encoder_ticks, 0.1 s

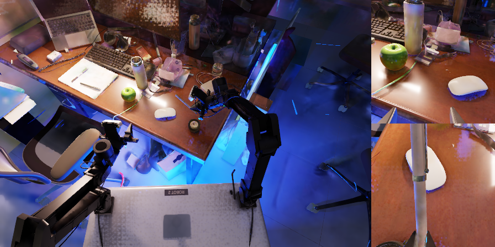R joints 14 105 79 -30 -41 -44, 409 -89 107, 24 73 -64, 94 -33 -2, 8. L joints -21 43 11 25 -8 -7, 296 211 146, 96 -23 -16, -21 -97 11, 46. Camera -177 -33 886, 54 -2 -84, -4 -100 0
2206,3238,2945,1709,1586,1545,8,1809,2540,2171,2338,1962,1970,46

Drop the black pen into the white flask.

2213,3229,2926,1791,1545,1588,0,1785,2600,2205,2397,1973,1962,39
